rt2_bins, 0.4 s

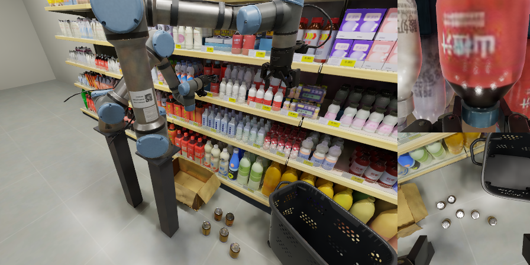R 283 -630 1052, 16 -6 -99, -34 -94 0, 88. L 649 -133 959, 98 -16 7, 16 99 0, 33. Camera -455 -775 1298, 69 49 -54, 58 -81 0

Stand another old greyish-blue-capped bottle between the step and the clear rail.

0 128 128 128 128 128 128 1 126 128 128 128 128 128 98
